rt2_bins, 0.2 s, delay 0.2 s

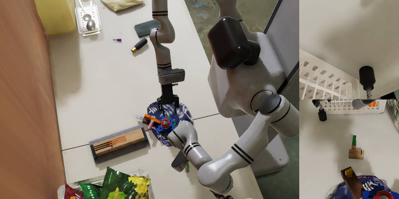R 233 -27 101, 0 61 -79, 100 0 0, 45. L 103 333 99, -47 51 -72, -72 -69 -1, 49. Camera 436 542 1385, -9 -44 -89, -98 21 0

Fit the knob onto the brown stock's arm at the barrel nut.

0 128 128 128 128 128 128 79 128 128 128 128 128 128 53
